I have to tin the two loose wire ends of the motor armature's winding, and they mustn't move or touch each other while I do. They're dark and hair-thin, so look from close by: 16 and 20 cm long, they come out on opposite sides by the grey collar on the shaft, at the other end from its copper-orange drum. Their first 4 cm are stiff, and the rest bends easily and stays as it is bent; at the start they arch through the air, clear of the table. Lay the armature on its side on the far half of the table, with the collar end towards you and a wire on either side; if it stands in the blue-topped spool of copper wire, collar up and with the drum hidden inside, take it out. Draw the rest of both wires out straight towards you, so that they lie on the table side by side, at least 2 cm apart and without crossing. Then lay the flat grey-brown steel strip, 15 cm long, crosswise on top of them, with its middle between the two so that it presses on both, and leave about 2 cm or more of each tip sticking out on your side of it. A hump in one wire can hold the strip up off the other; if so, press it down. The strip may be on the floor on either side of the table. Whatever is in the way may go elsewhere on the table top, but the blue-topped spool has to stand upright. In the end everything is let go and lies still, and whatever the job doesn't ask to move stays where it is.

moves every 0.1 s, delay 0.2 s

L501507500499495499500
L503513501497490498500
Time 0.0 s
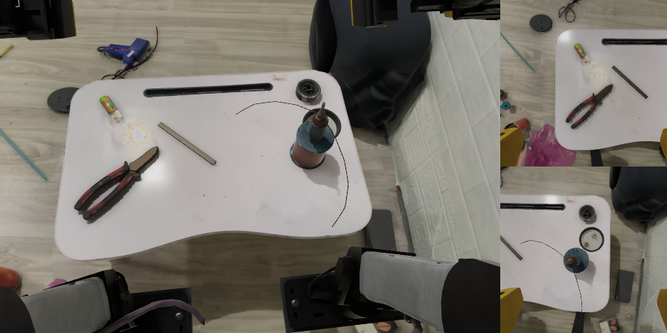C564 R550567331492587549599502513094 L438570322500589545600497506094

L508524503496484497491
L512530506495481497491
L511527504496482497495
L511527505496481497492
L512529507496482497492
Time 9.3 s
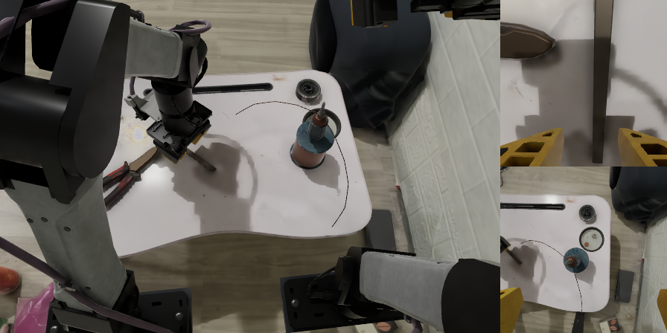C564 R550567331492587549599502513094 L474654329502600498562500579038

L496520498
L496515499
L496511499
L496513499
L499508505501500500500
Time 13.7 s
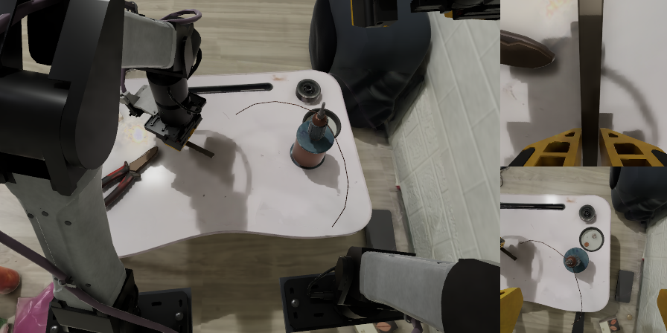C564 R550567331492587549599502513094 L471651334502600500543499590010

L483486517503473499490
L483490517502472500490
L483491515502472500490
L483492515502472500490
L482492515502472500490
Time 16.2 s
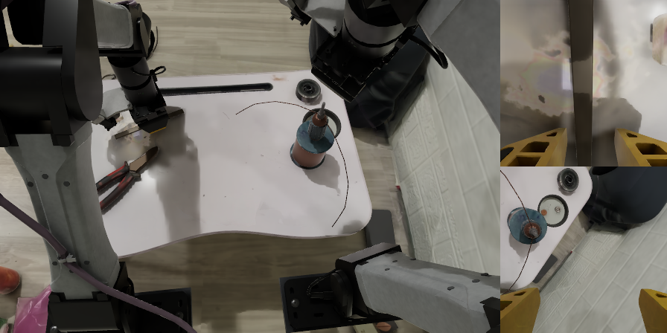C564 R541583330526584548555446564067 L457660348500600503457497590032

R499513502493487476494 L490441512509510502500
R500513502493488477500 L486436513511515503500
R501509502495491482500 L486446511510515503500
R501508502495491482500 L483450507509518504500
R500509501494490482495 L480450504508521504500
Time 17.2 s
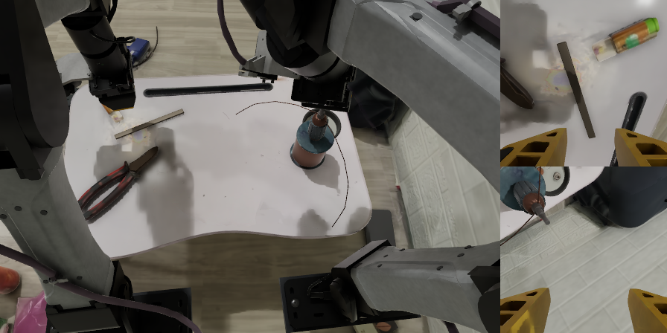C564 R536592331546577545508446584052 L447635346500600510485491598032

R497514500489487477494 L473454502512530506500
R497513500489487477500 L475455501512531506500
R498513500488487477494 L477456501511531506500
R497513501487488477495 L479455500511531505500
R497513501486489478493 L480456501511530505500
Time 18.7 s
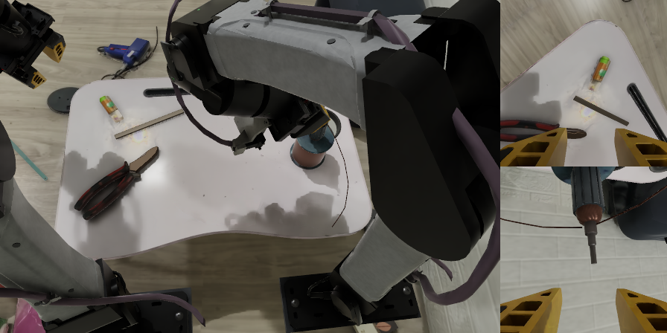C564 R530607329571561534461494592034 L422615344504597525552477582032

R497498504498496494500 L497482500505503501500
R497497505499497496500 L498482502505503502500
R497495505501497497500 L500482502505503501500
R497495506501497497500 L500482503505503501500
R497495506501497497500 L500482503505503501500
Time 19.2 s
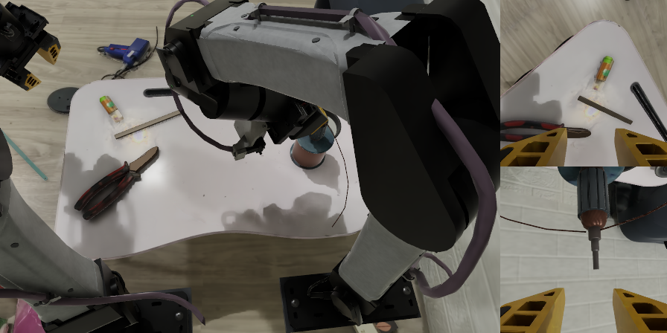C564 R530608329573560534459498591032 L421615342505597524552477582032

R497495505501497497500 L500482503505502502500
R498496504501498498500 L500485502504502502500
R499497503 L500488501504501501500
R500498502 L500492501
L500496500
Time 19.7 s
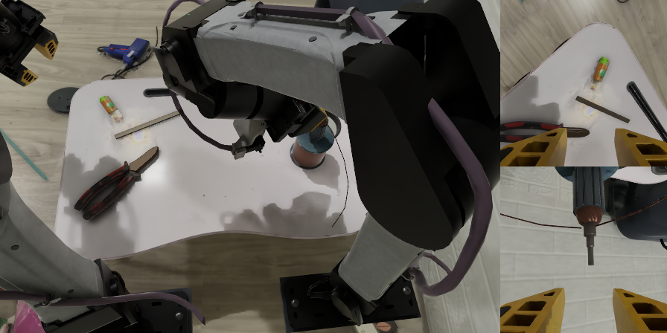C564 R529607330573558536457498590032 L421611343504596527554475580032

hold
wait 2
R507506499497500498500
R514511499495500496500
R519519501494500496500
R525526502492501496500
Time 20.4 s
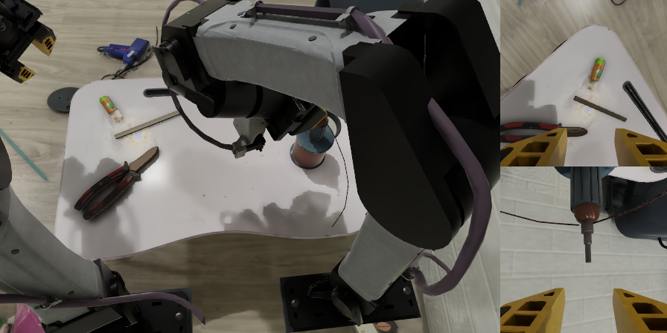C564 R529607331573558537456498590032 L421610343505596529554474580032

R525527502493501497495
R523525501494501497495
R517519499496500498500
R513514498498501498500
R506507498499500499500
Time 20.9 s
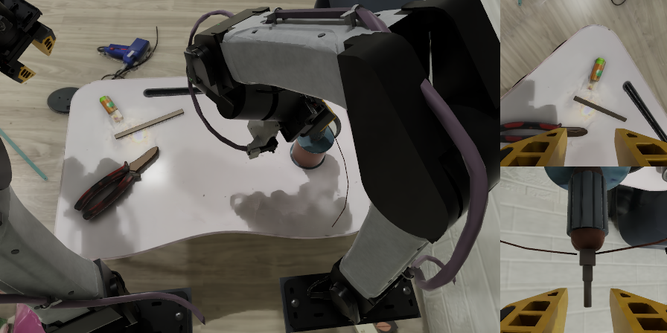C564 R535615333574558533458501591028 L421610343505596529554474580032

R501503500500499500500
R501503499500499500472
R501503499500500500472
R502502498500500500492
R502502498500501500493
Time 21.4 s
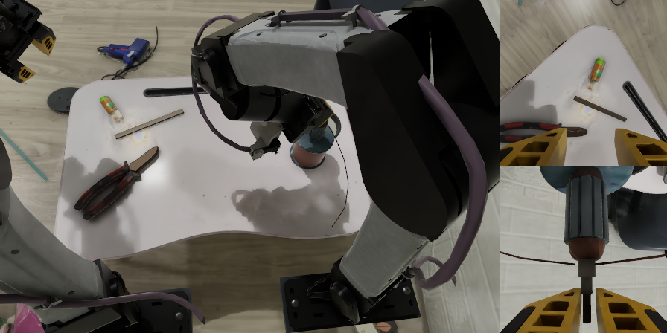C564 R536617334574559534457502590007 L421610343505596529554474580032

R502503498500501500493
R502503499500501500493
R501497501502501502493
R499491502504501503493
R498484502503500503493
R498478502504500503493
R497471502504500503493
R497466503505500503493
R497463503506500503493
R498463503506500503493
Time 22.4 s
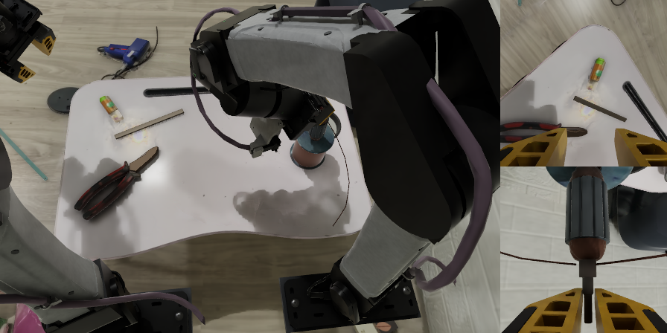C564 R536613334574559533458503590007 L421610343505596529554474580032

R498465502506500503493
R498466503506500503493
R498471502506500502493
R498475502506500502493
R499483501505500502493
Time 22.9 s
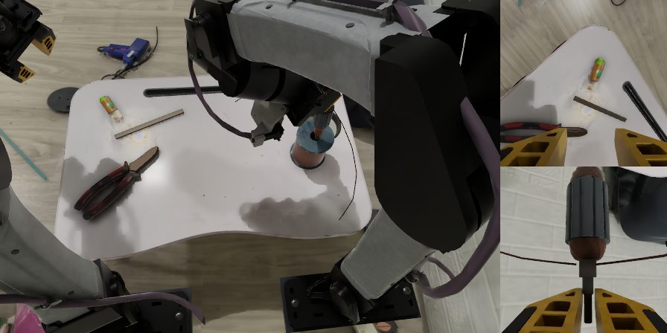C564 R536604334574560532458504590007 L421610343505596529554474580032

R501488501504500501493
R501491500504500500493
R501491500504500500493
R501491500504500500493
R501491500504500500493
R501491500504500500493
R501491500503500500493
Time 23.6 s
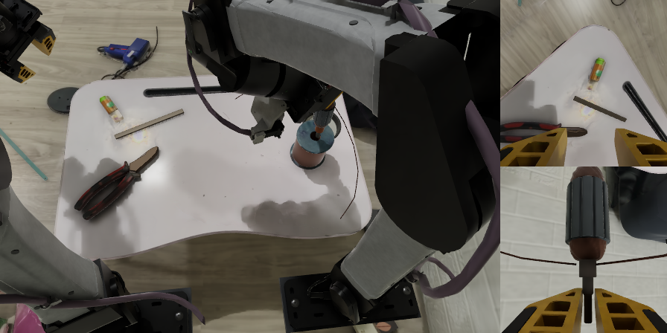C564 R536604334574559532458504591007 L421610343505596529554474580032

R501491501503500500493
R501492502503500500493
R500494503
R500496503
R499497502
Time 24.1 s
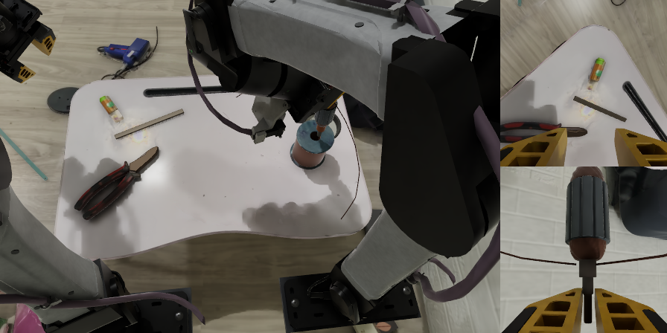C564 R536602333574559532458503591007 L421610343505596529554474580032

R499498501
hold
hold
hold
hold
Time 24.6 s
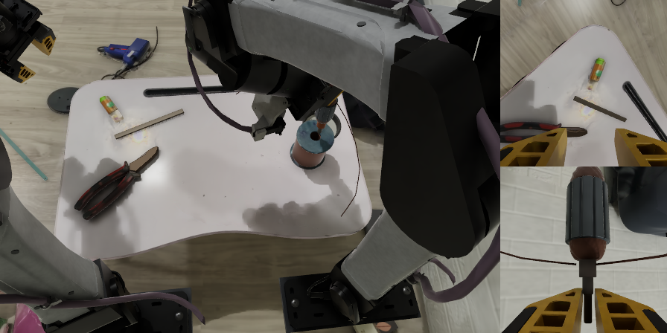C564 R536601334574558533458501591007 L421610343505596529554474580032

R496501500503502503493
R492501500505504506493
R484502500510507512493
R477503500513509516493
R471505500515510519493
R469505501516511521493
R467506502516511522493
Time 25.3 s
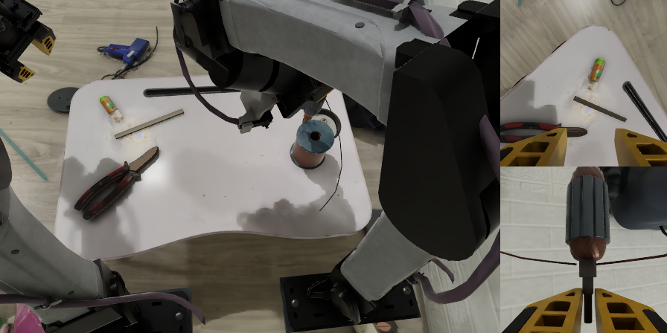C564 R530599334569562538464484592007 L421610343505596529554474580032

R467507502516512522493
R466508502515512523493
R466508502514513523493
R465509502512513524493
R464510503511514524493
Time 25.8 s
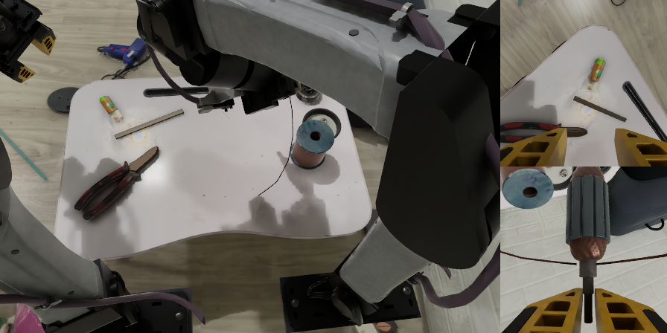C564 R518598335557568546481456588007 L421610343505596529554474580032

R464511503510514524493
R464511503510514524493
R464510503510514524493
R463510504510514524493
R463511503509514525493
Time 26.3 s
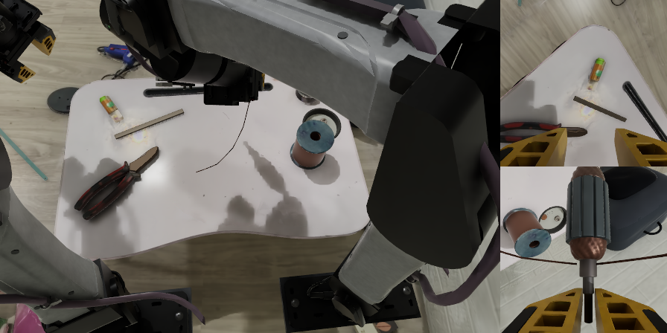C564 R507597336543574552507440579007 L421610343505596529554474580032

R464511503508514525493
R469517502506514525493
R473522502505513526493
R479531500504513525493
R488540495501513523493
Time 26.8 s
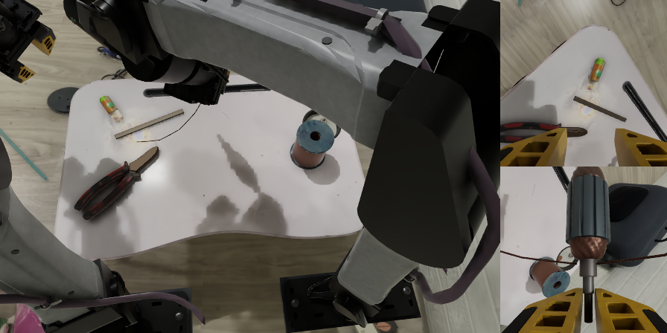C564 R494598338528576559538435566007 L421610343505596529554474580032

R492541492500513524493
R492536493501513526493
R492532495502514527493
R493533495501514527493
R494535494499513527493
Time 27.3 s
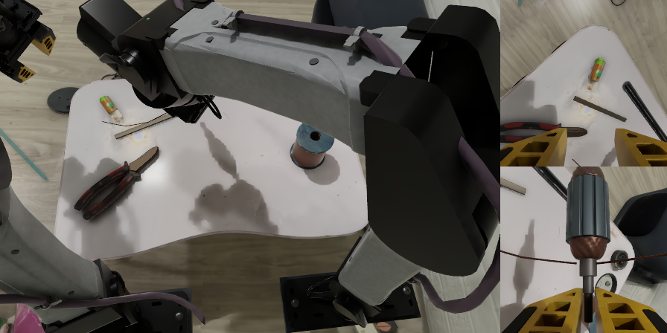C564 R490612338514578561564446554007 L421610343505596529554474580032

R495536494497513527493
R498535495496513527493
R499534495496513527493
R500534494496513528493
R499533494495512528493
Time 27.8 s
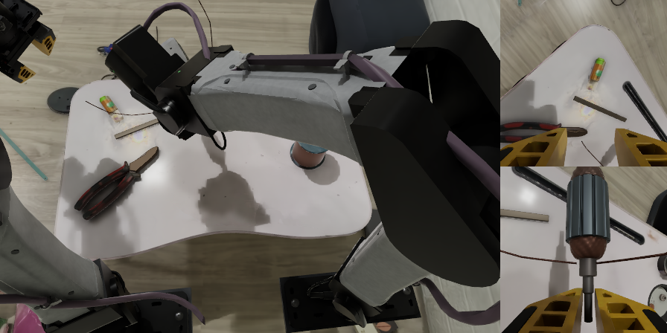C564 R488624337499578563586468541007 L421610343505596529554474580032

R499534494493512528493
R498534494492511528493
R498535493491511528493
R499539491490510527493
R500544490488509525493
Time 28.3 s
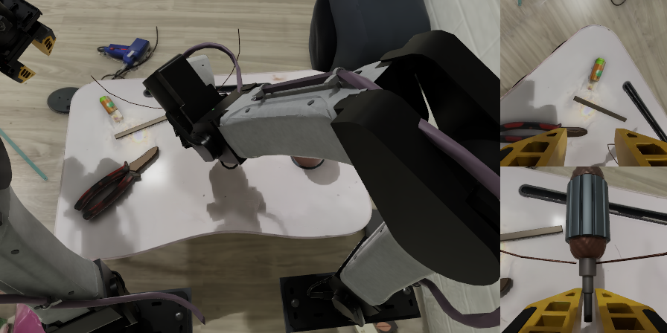C564 R488633338484574565596497527007 L421610343505596529554474580032

R501547489487508524493
R501544490489506521493
R500538490491504517493
R501532489492502513493
R501528490493500509493
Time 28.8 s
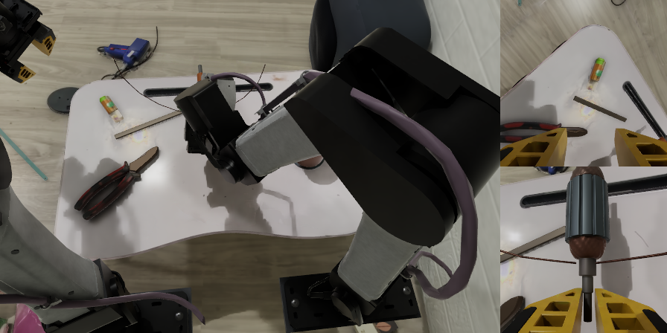C564 R487646338471570565595529511007 L421610343505596529554474580032

R501524491494499506493
R501522491495498504493
R502521492496497503493
R502519491496497502493
R502520491496497502493
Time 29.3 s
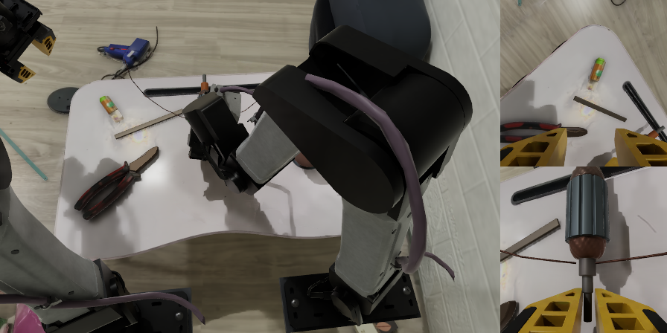C564 R487652338468569565593536508007 L421610343505596529554474580032

R502519492496497502493
R502516492496496502493
R502514491496496502493
R501511492497496502493
R502511491496496502493
